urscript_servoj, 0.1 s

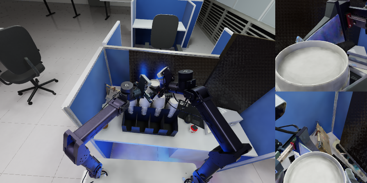R joints 29 100 118 -43 -24 -12, 390 -10 426, 52 77 -37, 83 -56 1, 70. L joints -31 90 82 6 27 2, 393 -6 394, 54 -84 -3, -84 -54 1, 72. Camera -83 69 869, 68 3 -74, 7 -100 3
servoj([0.5089, 1.7471, 2.0595, -0.7458, -0.4267, -0.2087]) # right
rq_move(53) # right
servoj([-0.5378, 1.5742, 1.4225, 0.1091, 0.4682, 0.0393]) # left
rq_move(45) # left

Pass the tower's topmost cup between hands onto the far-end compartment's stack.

servoj([0.5104, 1.7442, 2.0605, -0.7342, -0.4113, -0.1965]) # right
rq_move(87) # right
servoj([-0.5378, 1.5739, 1.4224, 0.1096, 0.4705, 0.0393]) # left
rq_move(76) # left
